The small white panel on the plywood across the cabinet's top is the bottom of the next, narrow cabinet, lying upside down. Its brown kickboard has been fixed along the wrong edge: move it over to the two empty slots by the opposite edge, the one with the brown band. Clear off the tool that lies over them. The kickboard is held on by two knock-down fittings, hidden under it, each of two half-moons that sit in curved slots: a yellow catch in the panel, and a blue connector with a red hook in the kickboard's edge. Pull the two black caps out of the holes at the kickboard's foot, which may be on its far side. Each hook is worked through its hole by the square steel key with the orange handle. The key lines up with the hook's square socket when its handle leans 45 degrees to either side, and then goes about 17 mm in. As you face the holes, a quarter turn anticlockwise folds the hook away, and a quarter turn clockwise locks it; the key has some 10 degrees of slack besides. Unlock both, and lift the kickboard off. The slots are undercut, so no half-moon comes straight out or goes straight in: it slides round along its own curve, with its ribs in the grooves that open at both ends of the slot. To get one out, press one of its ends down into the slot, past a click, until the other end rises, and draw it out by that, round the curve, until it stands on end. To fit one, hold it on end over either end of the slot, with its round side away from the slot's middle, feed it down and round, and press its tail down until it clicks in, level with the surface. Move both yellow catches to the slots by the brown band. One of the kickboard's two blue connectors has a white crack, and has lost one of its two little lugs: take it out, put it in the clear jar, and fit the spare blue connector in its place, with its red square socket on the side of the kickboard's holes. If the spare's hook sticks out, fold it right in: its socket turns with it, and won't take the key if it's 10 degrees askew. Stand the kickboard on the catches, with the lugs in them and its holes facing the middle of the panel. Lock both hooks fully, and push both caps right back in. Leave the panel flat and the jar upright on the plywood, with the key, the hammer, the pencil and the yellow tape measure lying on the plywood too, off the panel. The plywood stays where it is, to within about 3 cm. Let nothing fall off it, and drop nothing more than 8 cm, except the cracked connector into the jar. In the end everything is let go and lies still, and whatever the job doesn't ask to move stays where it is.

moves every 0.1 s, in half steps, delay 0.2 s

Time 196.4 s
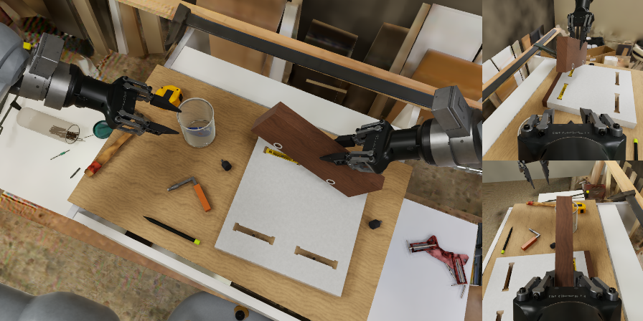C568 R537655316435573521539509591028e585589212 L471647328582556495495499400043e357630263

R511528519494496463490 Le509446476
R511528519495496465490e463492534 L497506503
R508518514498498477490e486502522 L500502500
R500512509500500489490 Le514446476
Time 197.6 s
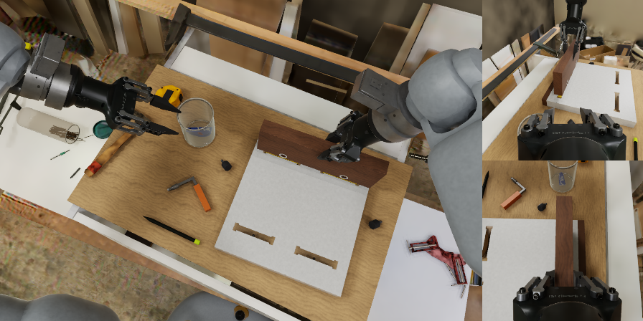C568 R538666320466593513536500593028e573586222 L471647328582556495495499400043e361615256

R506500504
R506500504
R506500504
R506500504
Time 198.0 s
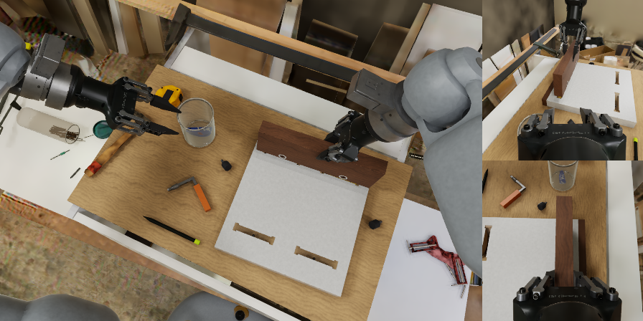C568 R538667321466593512536501593028e573586223 L471647328583556495495499400043e362614255

R505500502
R503500503
hold
hold
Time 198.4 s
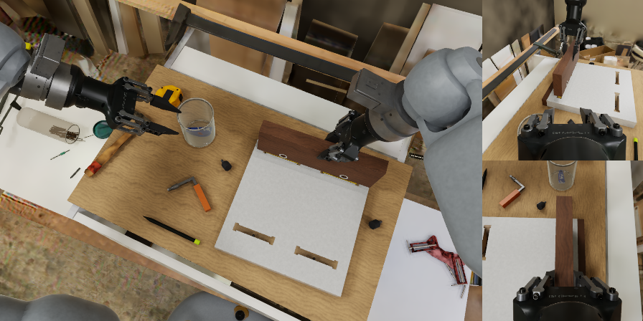C568 R539667321467593513536500593028e573586223 L471647328583556495495499400043e362614255

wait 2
R497508499
R496514500
R494520496
R494518496
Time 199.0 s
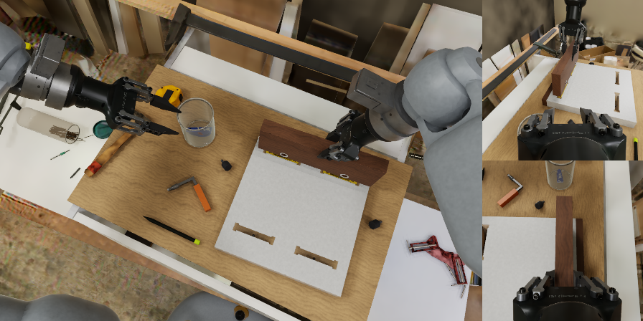C568 R539668321467594513536500593028e573586223 L471647328583556495495499400043e362614255

R494512496
R497508497e515508500
R497506499e517510499
R495508498
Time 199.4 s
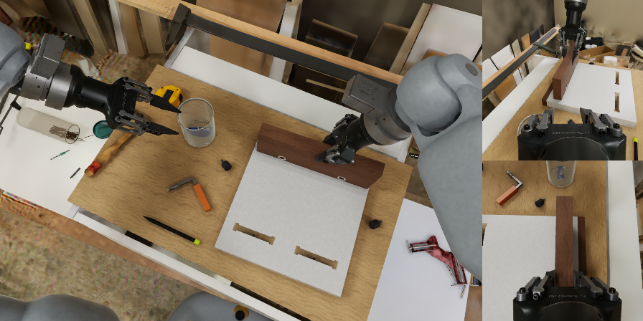C568 R538671321468594513536500593028e573587224 L471647328583556495495499400043e362614255

R495508498
R497508497
R497506499
R499504498
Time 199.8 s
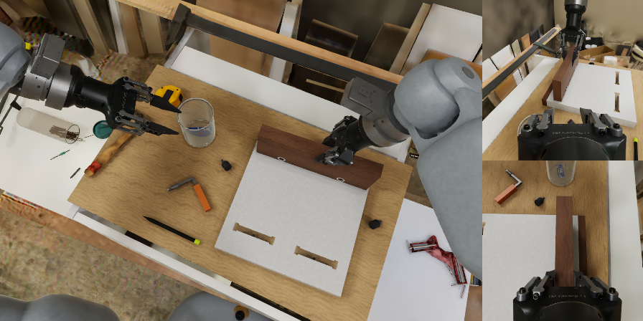C568 R538673321467594513536500593028e575588224 L471647328583556495495499400043e362614255

R497504499
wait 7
R499502498500500500521 L524516505498506501500
R499502498500500500521 L549534507498512501500
R499500498500500500519 L556540508500514500500
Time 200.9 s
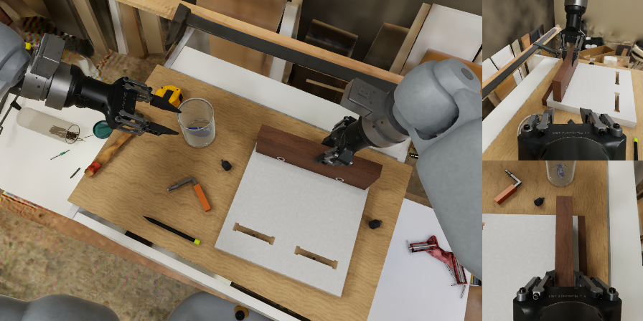C568 R538673321467593513536500593029e575588224 L473648328582556494493499400043e363614258

R510474498500500500506 L556536508500514500500
R517452494 L557536510500514500500
R523440498 L555536510500514500500
R514452496505494498491 L556536512500514500500
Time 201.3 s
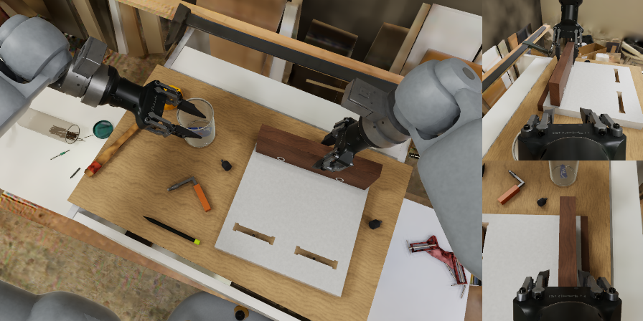C568 R538669320466593512535501594048e575588223 L485656330581557485483498401043e370611268

R503462492506486495491 L559538513500514500500
R495466489506482495493 L555538510500512500500
R488478492508478494500 L555538510500512500500
R482490493509476491500 L558538511500514500500e568484555
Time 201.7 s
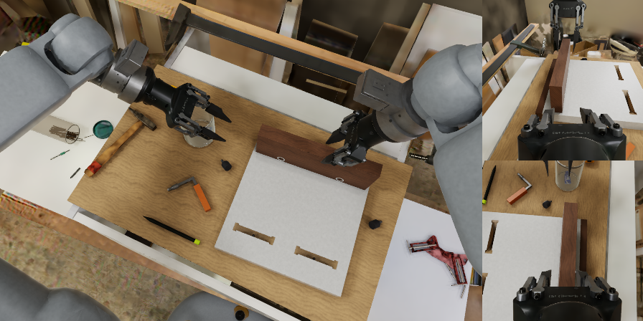C568 R540661318467594512528497596040e574586220 L496664331579556477473498404043e380607279

R478498490507478492500 L556536512501514502500e569486552
R471498489509474491500e504498494 L531520510501508502500
R468498488512468488500e506500493 L509502505
R462498484513464490500 L499496503
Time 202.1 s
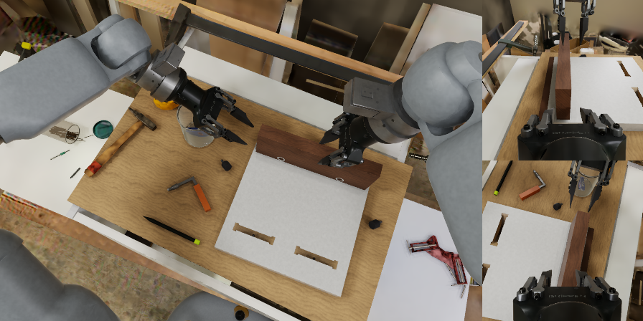C568 R536660317471595513510490599039e573584219 L506671333576557470465498406043e390605287

R464498483511464491500 L500496500
R467498484511466491500 L500496500
R466498487512466488500 L500496500
R465502485512464488500
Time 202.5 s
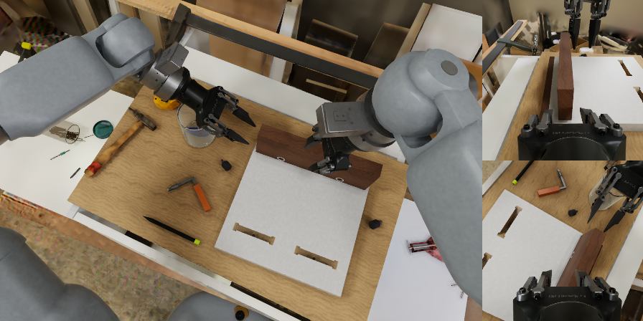C568 R529660314474596514484481597039e573584217 L506671333576557470465498406043e391605288

R463502486512464488500
R465506485510466489500
R463506486510466489500
R465508485513466490500
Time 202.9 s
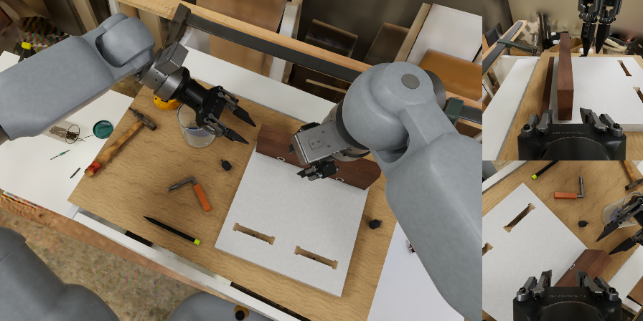C568 R522661311478596516459476588039e572582216 L506671333577557470465498406043e391605288

R465508485513464490500
R466510482510464489500
R467512484510466489500
R464514483512466488500e504502500
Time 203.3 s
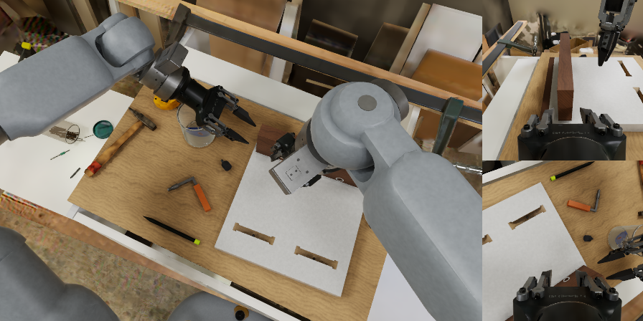C568 R515662309481596519436473572039e571581215 L506671333577557470465498406043e391605288

R464514483512464488500e508504503
R461516482511464491500
R464518483511466491500
R466518482510466489500
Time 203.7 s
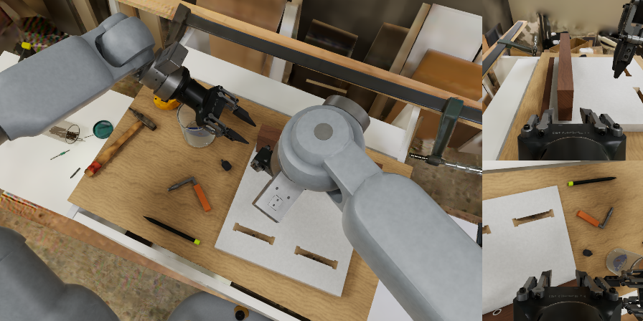C568 R508665306484596523418474552039e571581215 L506671333577557470465498406043e391605288

R466516482510464489500e509508511
R464518483510464489500e514512516
R462522484509464491500
R464522483511464491500
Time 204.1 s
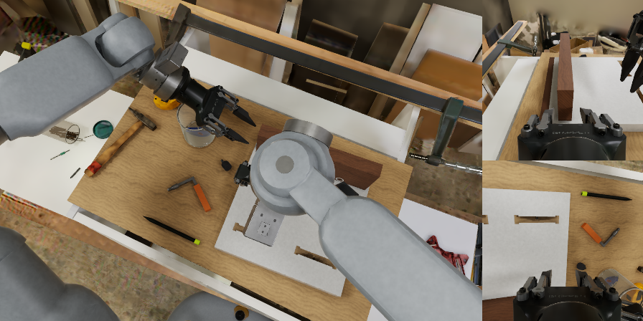C568 R501669303485595527406478527039e571582216 L506671333577557470465498406043e391605288

R464522483510466489500
R463524481510466489500e511516524
R463524481510464489500e516524530
R462526480509464491500
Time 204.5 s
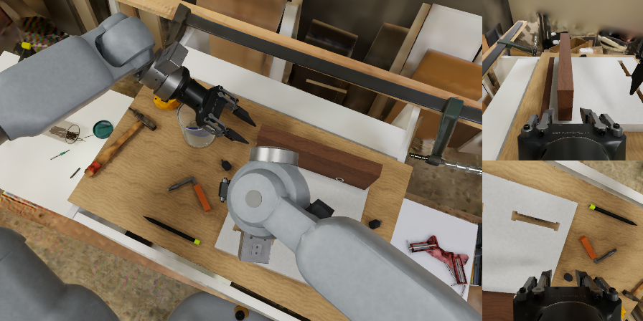C568 R494672301486594532401484502039e572584219 L506671333577557470465498406043e391605288

R463524481509464491500
R468524482508468490500
R471522484507472492500
R477518488506478493500e510522528
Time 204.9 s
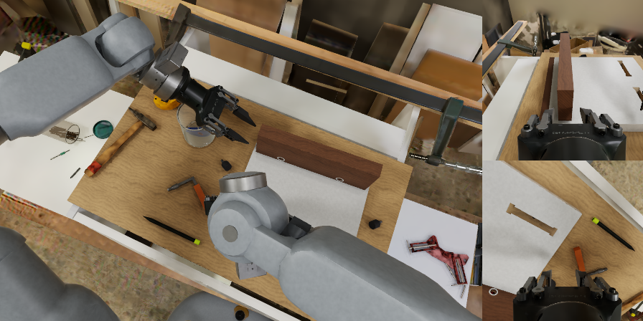C568 R487677298484592535403492477039e574587224 L506671333577557470465498406043e391605288

R488512492503488497500e511522526
R486508493503490497500
R489508494503488497500
R486510493503486497500
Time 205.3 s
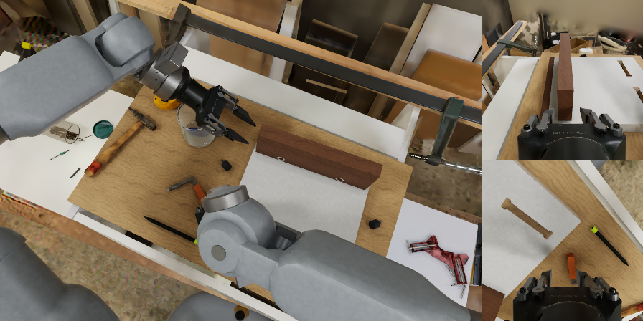C568 R484679296483592536406496466039e575590228 L506671333577557470465498406043e391605288

R488510492503488497500
R488510492505488496500
R489510494503490497500e506516517
R493506494501494497500e507514515
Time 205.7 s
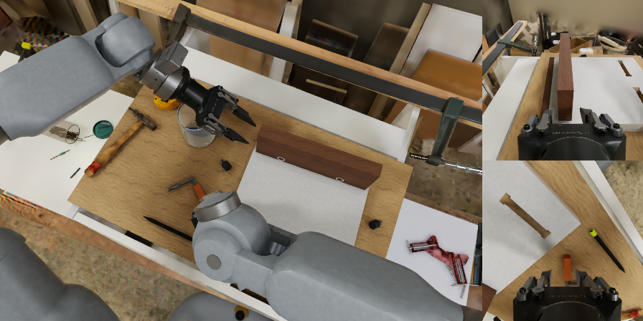C568 R482681296482591538409500457039e575591229 L506671333577557470465498406043e391605288

R497502497
hold
hold
hold
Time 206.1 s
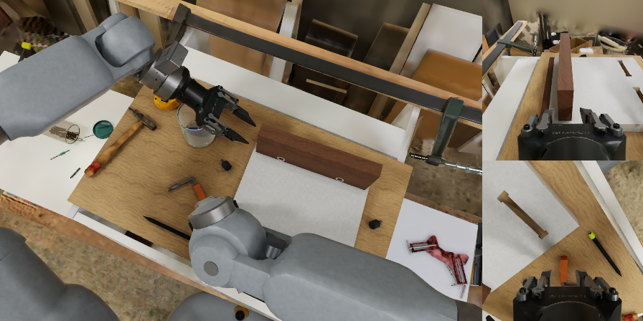C568 R481681295482591537411501455039e575593232 L506671333577557470465498406043e391605288

R495520509502500499490
R491534515501500497490
R490540511499500498493
R492530512
R495524509
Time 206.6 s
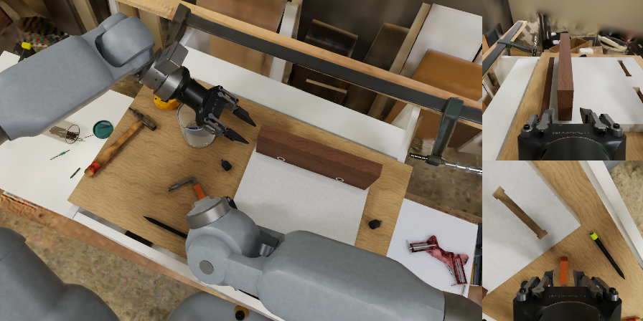C568 R479686297483591538411502455030e574594234 L506671333577557470465498406043e391605288

R497520508
R497516508499500498500
R499512507
R499512507e503516516
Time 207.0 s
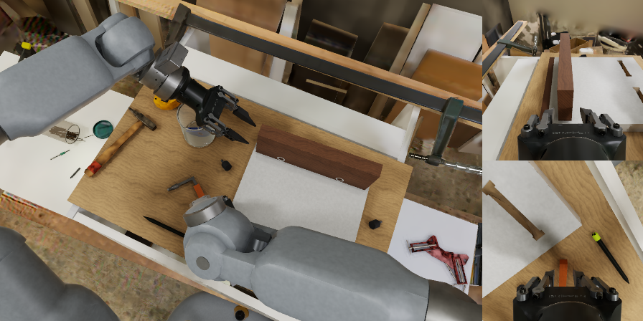C568 R478690298483591538411503455030e572596238 L506671333577557470465498406043e391605288

R499514507e506520517
R495512504
R497504503501500502470
R500500504500500500470
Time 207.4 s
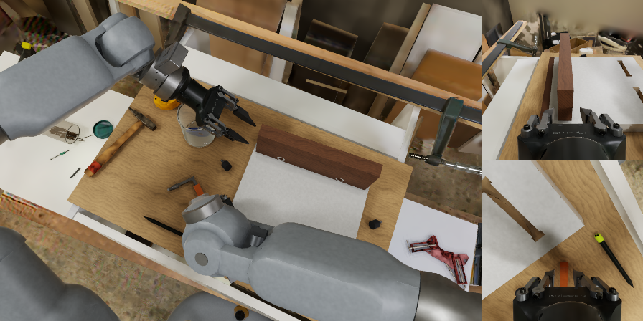C568 R478693299484591538411503455030e572598240 L506671333577557470465498406043e391605288

R501500502500500500481
R501500502500500500487
R500500500500500500487
R500500500500500500487
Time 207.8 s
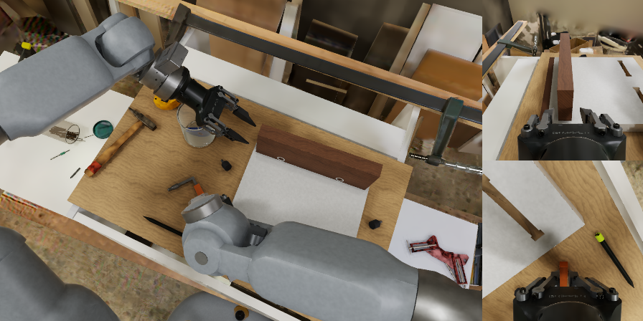C568 R478693300484591538411503454014e572598240 L506671333577557470465498406043e391605288

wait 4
R500468500499502503490
R500434500499504503490
R498396505498514505490
R496382502495522509490
R495374504496526511490
R497372503494528511490
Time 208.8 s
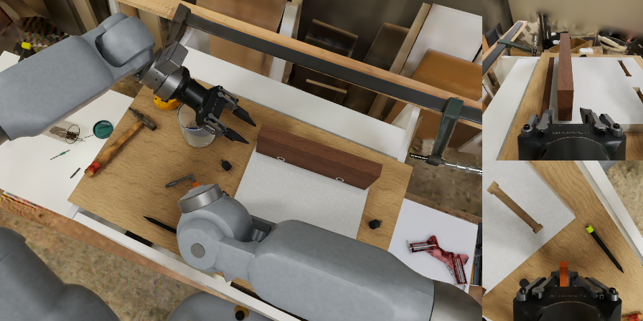C568 R478678297484592535407498462014e571592233 L506671333577557470465498406043e391605288

R499378503492532512490
R500386504492536512490e479472468
R502410505494536511490e479480479
R500428504492534512490
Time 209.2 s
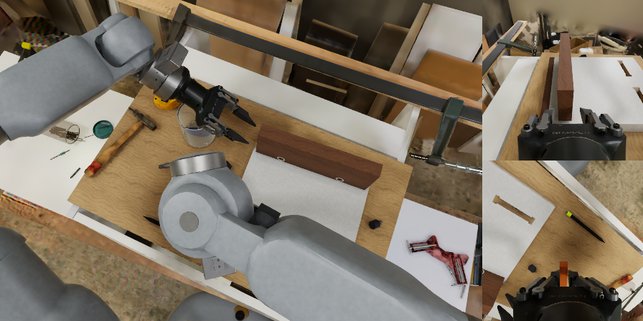C568 R478655297484594531402488485014e566584225 L506671333577557470465498406043e391605288

R504450505492536510490
R509464509492536510490
R511480506490536511490
R512486508490536511490e477480473
